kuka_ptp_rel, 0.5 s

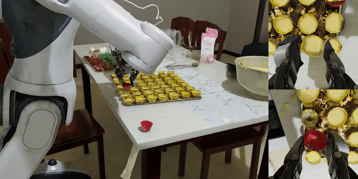R joints -28 -62 4 -110 -36 0 71, 280 34 69, 4 34 -94, 99 -14 0, 38. L joints -2 -27 25 -102 47 -46 -23, 338 247 77, -5 -34 -94, -99 13 1, 37. Camera -46 -941 450, 32 87 -37, 94 -35 0

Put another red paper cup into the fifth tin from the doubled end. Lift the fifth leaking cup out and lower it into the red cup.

R: PTP_REL {A1 1.24, A2 -3.33, A3 -2.19, A4 2.48, A5 0.39, A6 -0.16, A7 -0.98}
R: GRIP(34.9)
L: PTP_REL {A1 -1.76, A2 0.30, A3 2.10, A4 1.99, A5 1.87, A6 -1.19, A7 3.39}
L: GRIP(33.6)
